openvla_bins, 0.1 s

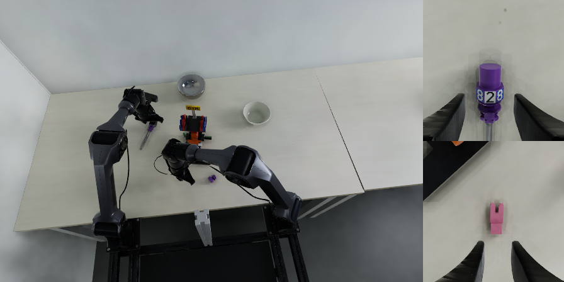R -127 143 997, -1 49 87, 72 61 -34, 23. L -288 -88 1134, 5 38 92, 94 29 -17, 46. Camera 998, -1 -47 -88

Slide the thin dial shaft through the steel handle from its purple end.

128 128 128 128 128 128 60 128 129 130 128 128 128 120
